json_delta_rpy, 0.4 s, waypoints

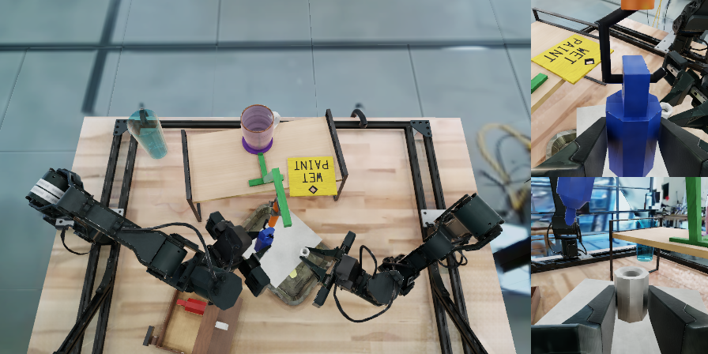R -83 -81 153, 48 88 0, 88 -48 0, 21. L -82 24 255, 52 -71 -47, -79 -61 5, 32. Camera -312 4 1072, 43 1 -91, 1 -100 -1

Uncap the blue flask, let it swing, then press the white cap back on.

{"right": {"position": {"x": 0.0, "y": 0.0, "z": 0.1}, "grip": 0.10}, "left": {"position": {"x": -0.9, "y": 0.0, "z": 0.5}, "rotation": {"roll": -0.1, "pitch": 0.0, "yaw": 0.1}, "grip": 0.82}}
